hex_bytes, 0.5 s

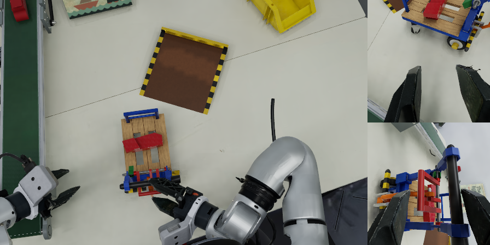R -56 797 141, -84 29 45, -6 -89 46, 54. L -230 807 163, 60 60 53, 62 6 -78, 36. Camera 947, 0 94 34, 100 0 0

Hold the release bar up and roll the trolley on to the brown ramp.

80B8208E07207E26F5549800800800800800800960
